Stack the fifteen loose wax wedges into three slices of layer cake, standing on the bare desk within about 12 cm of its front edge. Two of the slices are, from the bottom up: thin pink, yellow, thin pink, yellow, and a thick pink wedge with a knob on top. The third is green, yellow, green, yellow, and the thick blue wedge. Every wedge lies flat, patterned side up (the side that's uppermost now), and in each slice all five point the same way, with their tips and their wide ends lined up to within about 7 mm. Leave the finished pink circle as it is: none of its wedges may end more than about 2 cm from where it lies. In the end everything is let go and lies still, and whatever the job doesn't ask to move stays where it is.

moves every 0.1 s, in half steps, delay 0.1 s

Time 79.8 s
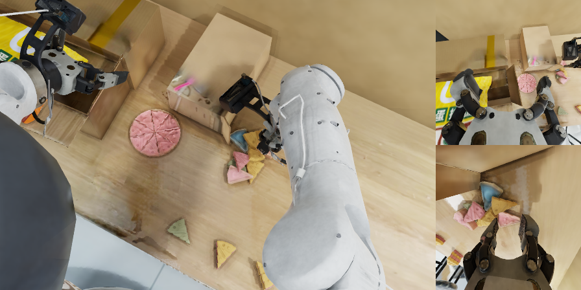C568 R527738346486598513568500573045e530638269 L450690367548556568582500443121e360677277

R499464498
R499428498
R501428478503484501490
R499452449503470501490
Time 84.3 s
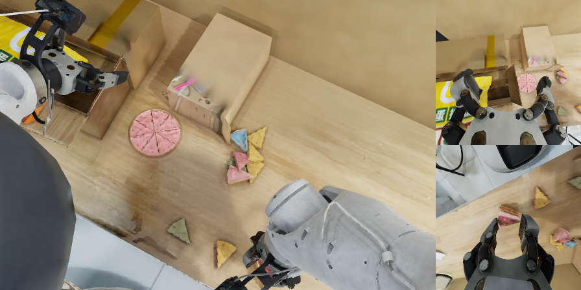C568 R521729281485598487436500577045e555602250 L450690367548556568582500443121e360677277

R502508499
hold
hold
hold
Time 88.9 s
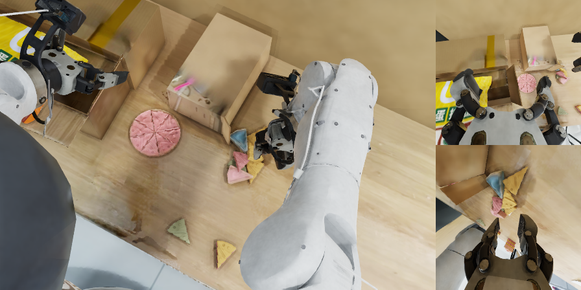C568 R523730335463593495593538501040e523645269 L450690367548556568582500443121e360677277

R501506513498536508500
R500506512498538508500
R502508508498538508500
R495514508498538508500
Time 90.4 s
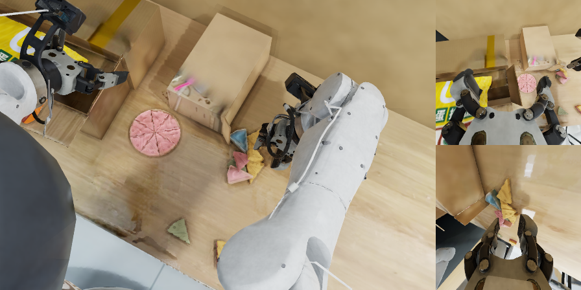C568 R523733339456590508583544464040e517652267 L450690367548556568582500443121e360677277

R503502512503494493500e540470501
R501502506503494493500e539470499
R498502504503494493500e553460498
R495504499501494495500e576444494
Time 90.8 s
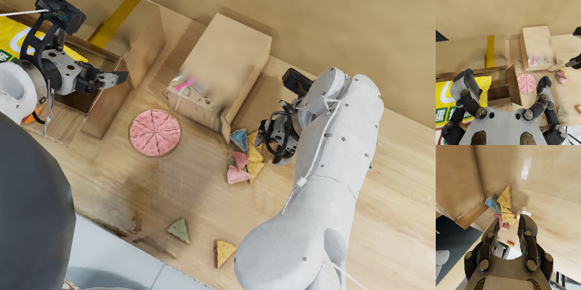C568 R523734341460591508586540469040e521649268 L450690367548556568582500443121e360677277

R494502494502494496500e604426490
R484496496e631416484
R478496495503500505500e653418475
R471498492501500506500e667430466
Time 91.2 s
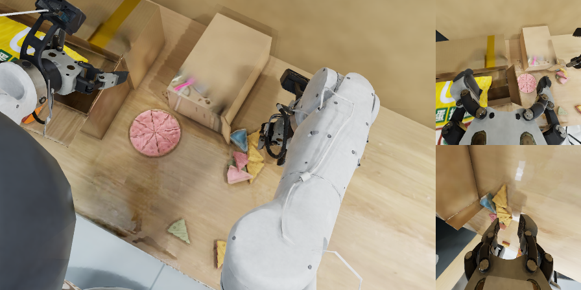C568 R526734340466594508590535473040e515645271 L450690367548556568582500443121e360677277

R467500492501498509500e673450458
R463498497501498509500e674470450
R465492505503498510500e666490446
R470488512505500509500e653506444
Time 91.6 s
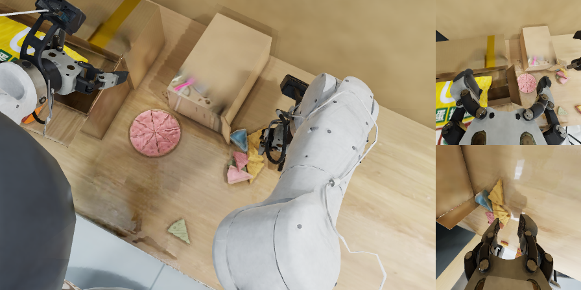C568 R526736337467594506590533472040e518637273 L450690367548556568582500443121e360677277

R471484518505500509500e635520446
R474480523508500509500e614530449
R481478526510502508500e591534454
R488478526509504506500e569532463
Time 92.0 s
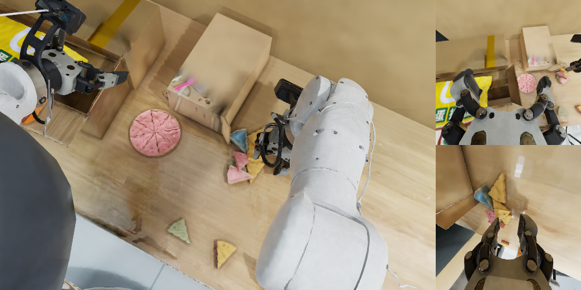C568 R523737336466594504590534474040e528634270 L450690367548556568582500443121e360677277

R489482523507504507500e544528473
R491484520507504507500e523518484
R494490513503506505500
R501498502
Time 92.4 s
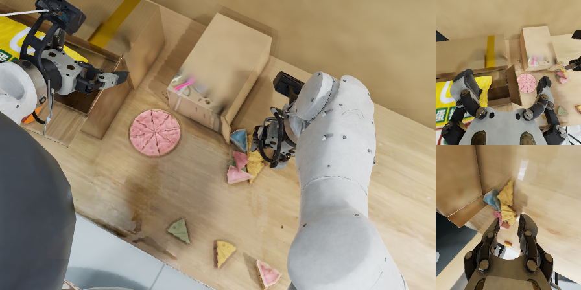C568 R522734339463593508589537474040e535638266 L450690367548556568582500443121e360677277

hold
R504498502
R504498502
R504498502
R504498502
R504498502
R504498502
R504498502
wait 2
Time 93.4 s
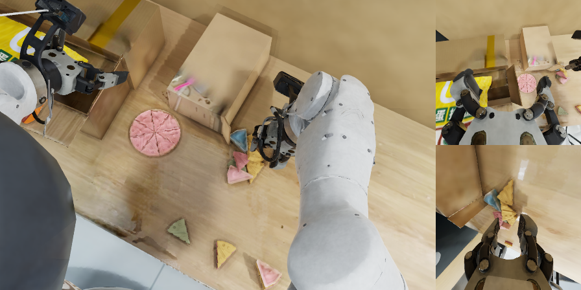C568 R522734339463593508589537473040e535638266 L450690367548556568582500443121e360677277

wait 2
R498506501499498503500
R497512502498496504500
R494516501496496505500
R491518501
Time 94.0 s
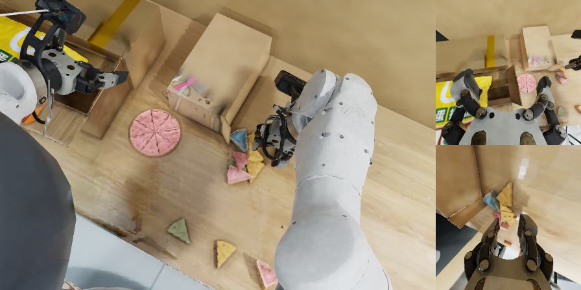C568 R522735339462592506589538475040e531642267 L450690367548556568582500443121e360677277

R489520502e469528500
R490516499e487512498
R493512500
R494512501
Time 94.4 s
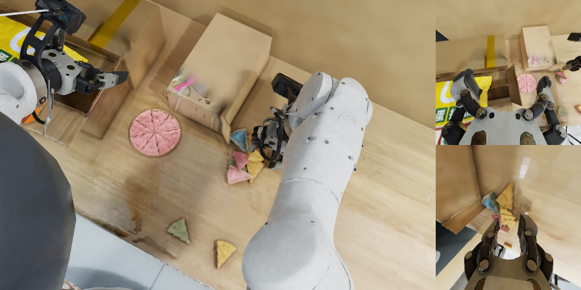C568 R521737340461592506588539474040e524648268 L450690367548556568582500443121e360677277

R494510501498498501482
R496506500498498501482
R498504501498498501488
R497504499
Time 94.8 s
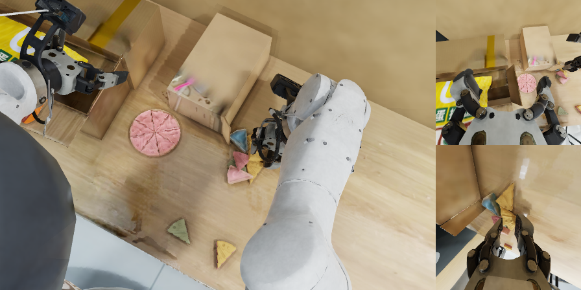C568 R520738340461592506588539474024e523649267 L450690367548556568582500443121e360677277

R498504501
hold
hold
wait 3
R500498500500500500518
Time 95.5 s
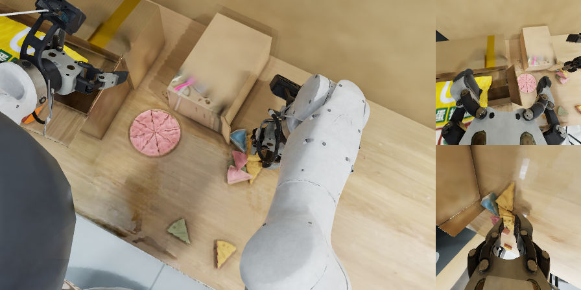C568 R520738340461592506588539474021e523649267 L450690367548556568582500443121e360677277

R502496499500500500518
R510478501500500500512
R517460501
R520442514
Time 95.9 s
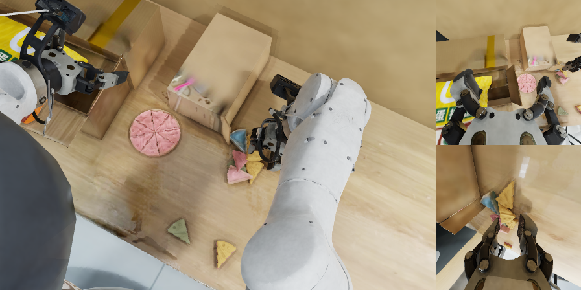C568 R521737339461592505589539475039e524647268 L450690367548556568582500443121e360677277

R515434521e544436503
R508440521
R510462517
R505482511
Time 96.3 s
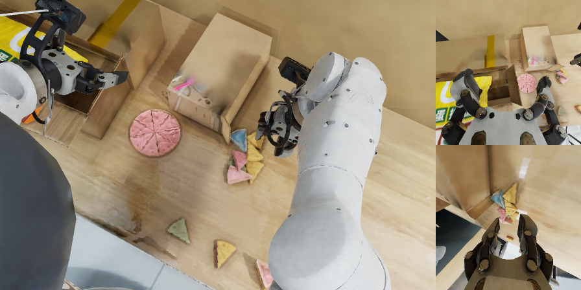C568 R523726342461592506589539475039e530639268 L450690367548556568582500443121e360677277

R503494505
hold
hold
hold
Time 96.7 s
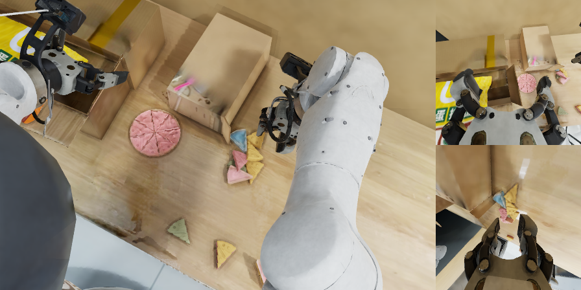C568 R524725343461592506589539475039e528639269 L450690367548556568582500443121e360677277

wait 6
R501498502e500500500
R504498502e500498500
R509498504502502499500e503496501
R515500505502504496500e509490499
R525496506502504496500e509490499
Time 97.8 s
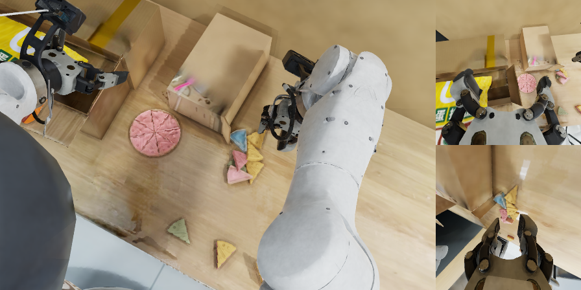C568 R525724344461592508588539474039e528640269 L450690367548556568582500443121e360677277

R529490508502504496500e503496501
R532492511503506493500e504492500
R532490513506506494500e509486499
R535486519507508493500e512482500
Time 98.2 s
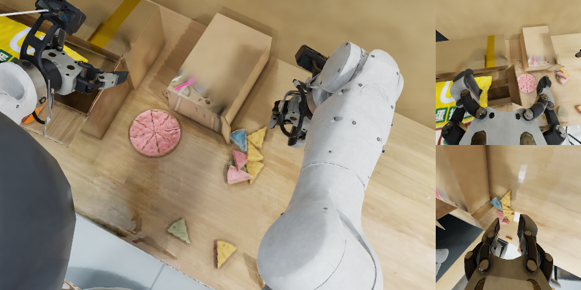C568 R530722346464593512588538471039e528639269 L450690367548556568582500443121e360677277

R540480520507508493500e510482501
R539476521507506493500e505486501
R540474523509506492500e504488502
R540470527511506491500e504488502
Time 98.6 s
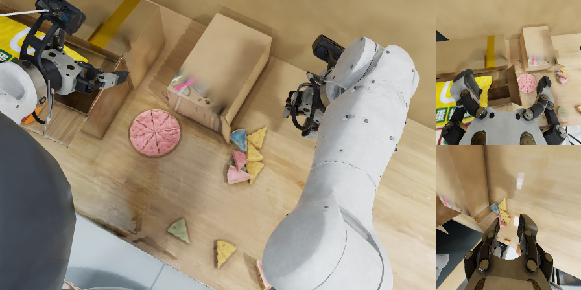C568 R537718351469593519588536469039e530638269 L450690367548556568582500443121e360677277

R537466529511504491500e504488502
R530462531512504493500e503490501
R524462532513502494500e503494501
R519462531513500494500e503496501
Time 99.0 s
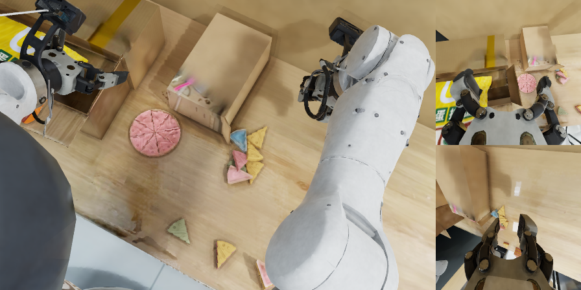C568 R543712356474593527589534469039e530636269 L450690367548556568582500443121e360677277

R513464529512498493500e503498498
R506464529512496493500e505500497
R497470525510496494500e507504496
R494480518506494491500e513504494
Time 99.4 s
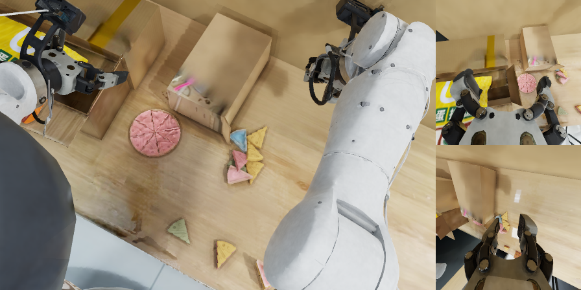C568 R544703363475590536589536472039e530635269 L450690367548556568582500443121e360677277

R494494509503490489500e517492494
R491498505500490488500e517484497
R489502502498490489500e512486497
R486510497497490490500e510492497
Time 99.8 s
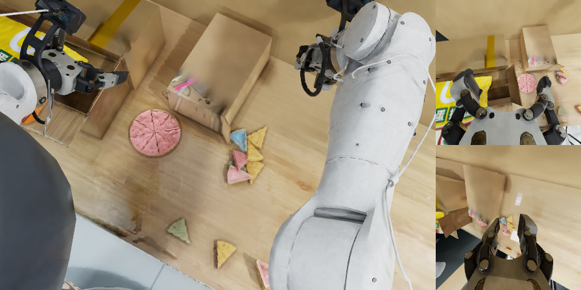C568 R540700366474589538591536478039e531636269 L450690367548556568582500443121e360677277

R485516491496490493500e513500494
R480522486495490496500e514506492
R478528483493492497500e512506493
R476532480492492498500e512504493
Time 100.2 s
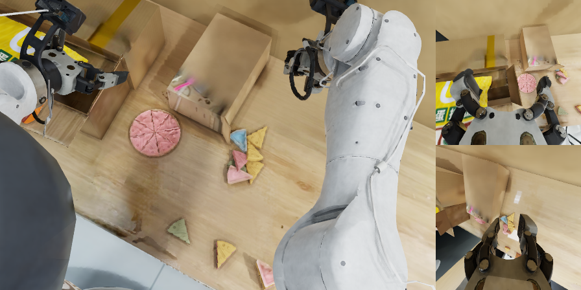C568 R535703365473590535592535483039e532636268 L450690367548556568582500443121e360677277

R477534474490492499500e510504494
R481538469490494499500e512504493
R485540467489496502500e514504492
R490542464488496500500e509502495
